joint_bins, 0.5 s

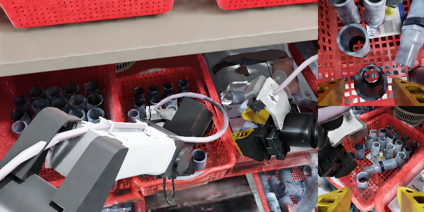R joints -13 78 40 -11 -49 -47, 335 -179 186, 59 64 -50, 76 -64 9, 49. L joints -43 117 70 -17 -21 -35, 370 -35 62, 55 -1 -84, -5 -100 -2, 50. Camera -76 50 738, 66 -12 -74, -17 -98 0

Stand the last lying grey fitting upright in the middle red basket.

128 128 128 128 128 128 136 114 100 129 94 121 109 162
